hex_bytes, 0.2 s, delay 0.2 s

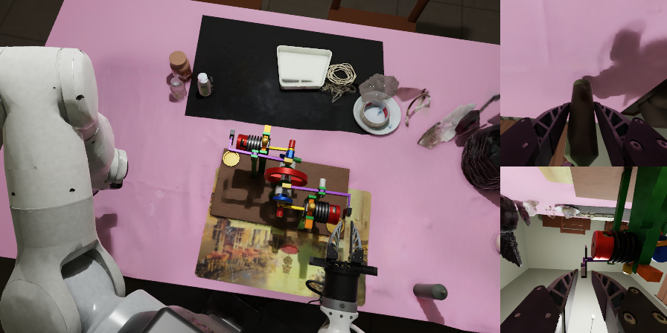R 219 772 120, 17 -7 98, -98 7 17, 20. L -465 879 233, -57 82 -4, 6 0 -100, 37. Camera 960, 0 95 33, 100 0 0

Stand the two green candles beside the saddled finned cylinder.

800800800800800800C0D79F5BD6B89ED77CA4FFFF
